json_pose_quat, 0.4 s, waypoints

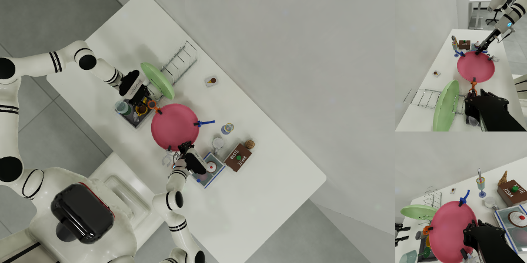R 382 -73 122, 53 24 -81, -11 -93 -35, 14. L 392 168 182, 11 -50 -86, -99 -16 -3, 21. Camera 368 -105 1354, 6 4 -100, 68 -73 1
{"right": {"position": [0.382, -0.073, 0.122], "rotation": [0.157, -0.945, 0.105, -0.265], "gripper": 0.014}, "left": {"position": [0.392, 0.168, 0.182], "rotation": [0.162, 0.731, -0.628, 0.212], "gripper": 0.021}}

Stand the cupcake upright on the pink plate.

{"right": {"position": [0.363, -0.090, 0.149], "rotation": [0.152, -0.949, 0.082, -0.265], "gripper": 0.019}, "left": {"position": [0.386, 0.203, 0.192], "rotation": [0.143, 0.793, -0.539, 0.246], "gripper": 0.022}}
